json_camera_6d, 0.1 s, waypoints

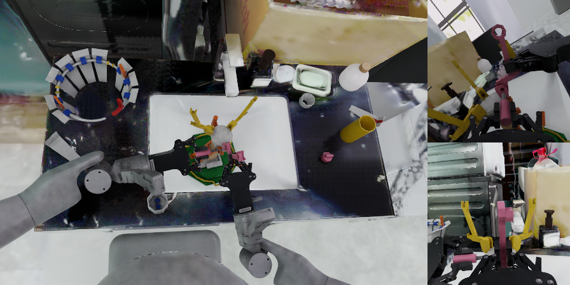R 48 38 793, -21 -98 1, 96 -20 21, 8. L -29 27 820, 95 -21 21, 16 95 25, 15. Camera 881, 15 -30 -94
{"right": {"position": [0.048, 0.038, 0.793], "rotation": [0.200, -0.053, -0.978, 0.958, -0.199, 0.207], "gripper": 0.008}, "left": {"position": [-0.029, 0.027, 0.820], "rotation": [0.251, 0.206, -0.946, 0.160, 0.955, 0.250], "gripper": 0.015}}

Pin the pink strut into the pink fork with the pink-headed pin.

{"right": {"position": [0.046, 0.039, 0.799], "rotation": [0.203, -0.057, -0.978, 0.958, -0.195, 0.210], "gripper": 0.000}, "left": {"position": [-0.028, 0.027, 0.821], "rotation": [0.249, 0.205, -0.947, 0.160, 0.955, 0.249], "gripper": 0.000}}
